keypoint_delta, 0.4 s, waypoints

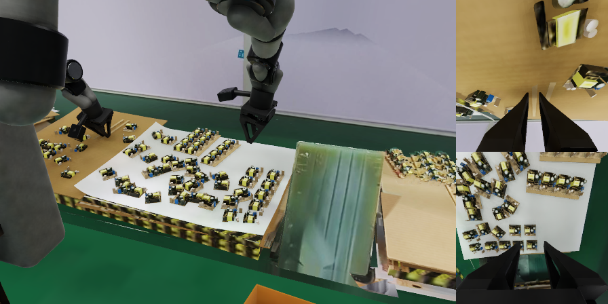R 65 406 827, -15 98 8, 39 -1 92, 42. L -412 513 1061, 13 94 31, -92 0 40, 18. Camera 522, 0 48 88, 100 0 0

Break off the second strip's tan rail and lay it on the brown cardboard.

R501502500497498493501500501 L500476500496500503504500499
